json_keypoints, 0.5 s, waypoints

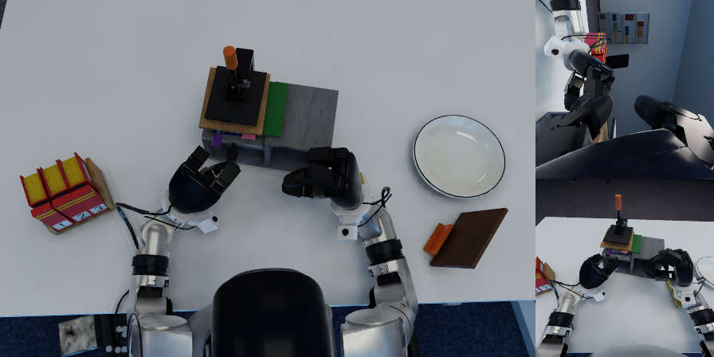R 248 -38 186, 9 100 0, -1 0 100, 21, tips -12 70 128, -13 99 126, -49 43 59. L 324 61 92, 77 -58 -28, -15 -58 80, 0, tips 3 79 121, 5 85 127, 46 40 57. Camera 1 0 849, 36 -1 -93, -2 -100 0
{"right": {"points": [237.2, -157.1, 185.4, 248.2, -37.5, 164.9, 248.0, -37.6, 206.1], "thumb": [-12.5, 69.6, 128.3], "index": [-12.8, 98.7, 125.8], "middle": [-49.1, 43.1, 59.4]}, "left": {"points": [232.2, 130.4, 124.8, 322.6, 55.0, 99.8, 325.7, 66.6, 83.8], "thumb": [3.4, 79.2, 121.5], "index": [5.0, 84.9, 127.4], "middle": [45.7, 40.0, 57.4]}}

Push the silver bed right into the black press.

{"right": {"points": [237.2, -157.1, 184.7, 248.2, -37.5, 161.8, 247.9, -37.7, 208.3], "thumb": [-12.4, 70.6, 128.1], "index": [-12.5, 97.7, 125.5]}, "left": {"points": [226.4, 130.9, 126.2, 317.6, 56.7, 100.4, 320.4, 68.4, 84.4], "thumb": [3.4, 79.3, 121.4], "index": [5.0, 85.0, 127.4]}}
